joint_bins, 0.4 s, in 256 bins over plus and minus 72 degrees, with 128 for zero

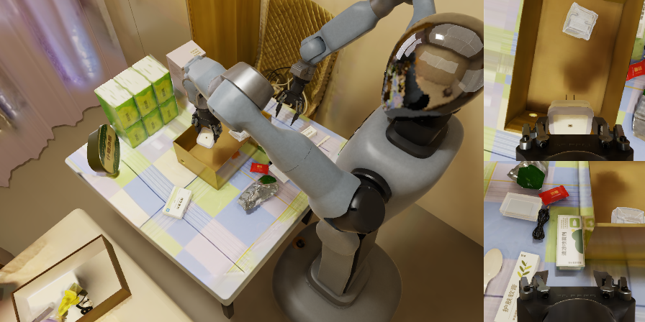R joints -120 -50 49 96 65 8 -36, 428 -175 76, -4 49 -87, 100 5 -1, 70. L joints 110 78 -56 -82 -81 35 48, 536 143 186, 1 3 -100, -98 -22 -2, 62. Camera -27 612 1170, 35 -41 -84, -76 -66 0

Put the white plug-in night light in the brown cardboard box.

128 128 128 128 128 128 128 174 137 129 130 129 125 125 118 128
